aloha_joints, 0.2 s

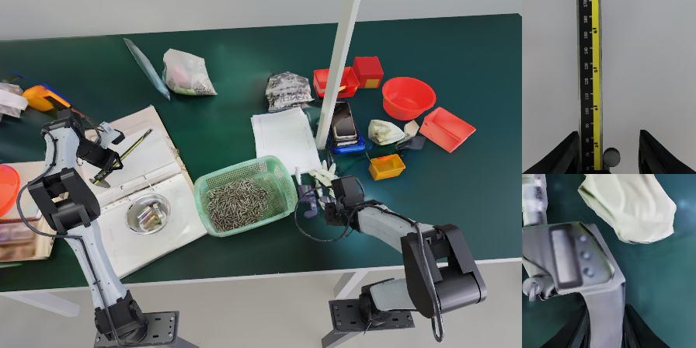R joints 12 79 32 -16 8 14, 290 -274 21, 47 -4 -88, -8 -100 0, 25. L joints 21 141 131 -69 16 49, 505 449 67, 27 -20 -94, -51 -86 3, 41. Camera -134 -27 882, 57 -2 -82, -6 -100 -2
[0.362, 2.461, 2.285, -1.203, 0.287, 0.862, 0.42, 0.201, 1.378, 0.562, -0.278, 0.134, 0.253, 0.25]

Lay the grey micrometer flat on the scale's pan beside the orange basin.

[0.373, 2.428, 2.392, -1.286, 0.297, 0.879, 0.43, 0.210, 1.278, 0.680, -0.465, 0.123, 0.221, 0.00]
